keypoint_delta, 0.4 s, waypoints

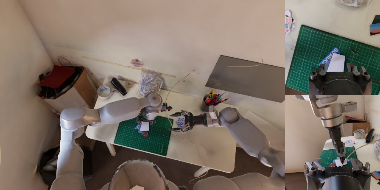R 156 1221 438, -93 35 4, 13 22 97, 83. L 25 1328 466, -9 100 2, 99 9 6, 58. Camera 1362, 1 90 44, 100 -1 0

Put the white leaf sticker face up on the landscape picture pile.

R500500500500499500500500500 L501521502505500498496500499
